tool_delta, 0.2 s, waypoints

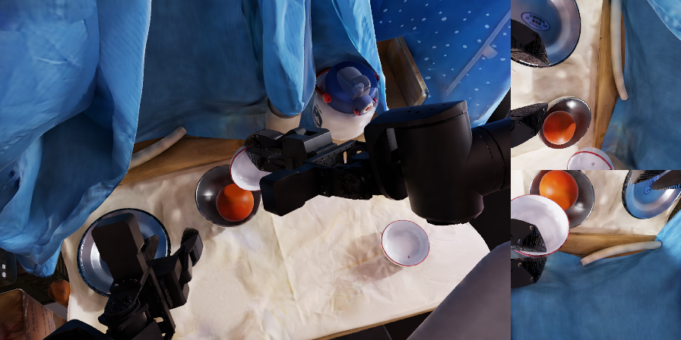R -9 709 347, -63 64 45, -16 -67 72, 5. L -136 756 207, 1 71 70, 97 -18 18, 49. Camera 880, 0 92 39, 100 0 0

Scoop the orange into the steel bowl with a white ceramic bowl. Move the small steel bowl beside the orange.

R475486484513498515495 L500500500500500500501
